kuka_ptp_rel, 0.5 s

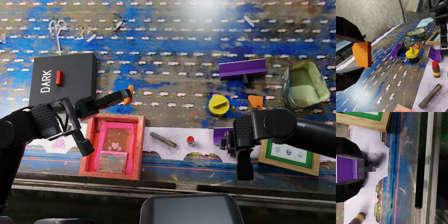R joints -79 -56 103 -120 30 -22 72, 300 -162 82, 1 0 -100, -4 100 0, 44. L joints 6 65 13 -113 -40 -50 -25, 428 211 275, 52 -70 -49, 2 58 -81, 53. Camera 153 -3 1015, 28 9 -95, 4 -100 -8

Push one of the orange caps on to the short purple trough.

R: PTP_REL {A1 4.28, A2 3.39, A3 2.62, A4 5.62, A5 6.08, A6 1.02, A7 -4.81}
R: GRIP(41.6)
L: GRIP(12.3)
